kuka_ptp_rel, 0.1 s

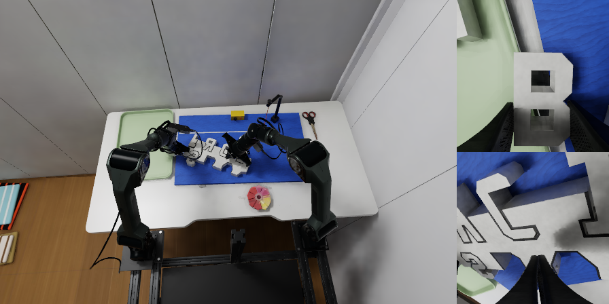R joints 28 119 -75 37 40 49, 339 -17 75, 6 49 -87, -71 -59 -38, 0. L joints -14 116 -66 15 29 -13, 404 228 42, 29 6 -96, -23 -97 -13, 40. Camera -169 14 1057, 47 -3 -88, -6 -100 0

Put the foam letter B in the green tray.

L: PTP_REL {A1 -0.01, A2 -1.10, A3 -0.50, A4 -0.67, A5 1.52, A6 0.74}
L: GRIP(18.6)
